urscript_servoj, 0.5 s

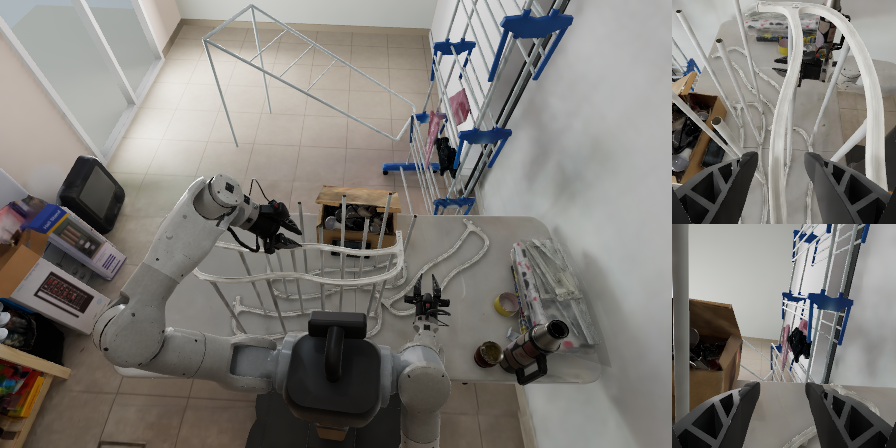R joints 49 85 -76 -130 5 1 1, 375 -303 227, 99 -11 -5, -10 -99 14, 36. L joints 83 48 -108 -104 -94 24 -75, 307 120 561, 7 -66 -75, -100 -9 -2, 35. Camera -193 -2 1379, 56 2 -83, 6 -100 1
servoj([0.8495, 1.4797, -1.3223, -2.2705, 0.0836, 0.0233, 0.0137]) # right
rq_move(144) # right
servoj([1.4527, 0.8429, -1.8808, -1.8066, -1.6491, 0.4197, -1.3166]) # left
rq_move(148) # left

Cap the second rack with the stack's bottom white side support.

servoj([1.2557, 1.3888, -1.3834, -1.8897, 0.3790, 0.3499, -0.3698]) # right
rq_move(145) # left
